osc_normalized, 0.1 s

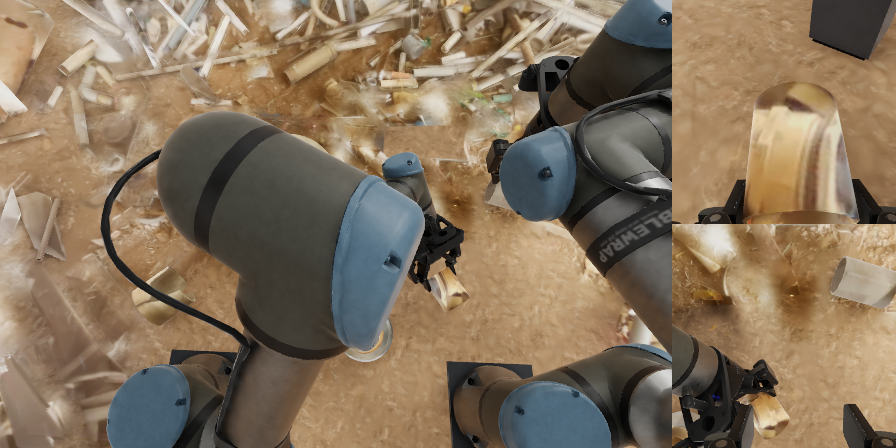R 381 -275 350, 0 0 -100, 4 -100 0, 61. L 258 -211 63, -59 -39 -71, -55 83 1, 66. Camera 82 7 906, 34 4 -94, 4 -100 -2

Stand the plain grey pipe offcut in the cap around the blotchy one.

[0.000, 0.000, 0.000, 0.000, 0.000, 0.000, -0.39, -0.036, 0.056, 0.125, 0.041, -0.064, -0.029, 0.41]
